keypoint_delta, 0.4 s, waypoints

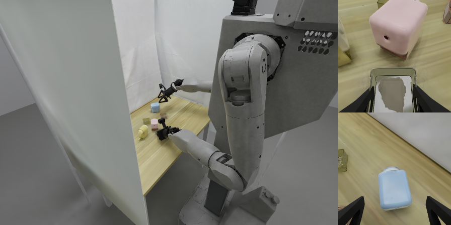R -82 710 1235, -78 61 -12, -14 0 99, 76. L -63 797 905, -48 56 67, 82 0 58, 47. Base. Head 0 64. Camera 826, 0 57 83, 100 0 0

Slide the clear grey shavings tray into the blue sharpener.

R500500500500499496499499505 L499497489517498501529501526 B500500500
